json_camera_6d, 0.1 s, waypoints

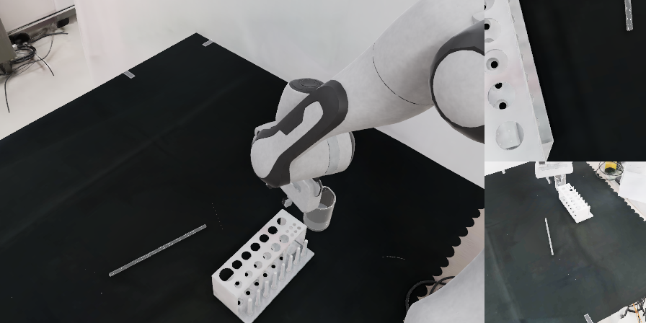R 82 67 975, -13 72 68, -54 -63 56, 46. Camera 907, 0 -67 -74
{"arm": {"position": [0.082, 0.067, 0.975], "rotation": [-0.833, 0.297, -0.466, -0.538, -0.629, 0.561], "gripper": 0.046}}

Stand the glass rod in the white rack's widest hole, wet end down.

{"arm": {"position": [0.046, 0.073, 0.973], "rotation": [-0.826, 0.261, -0.500, -0.538, -0.630, 0.561], "gripper": 0.040}}
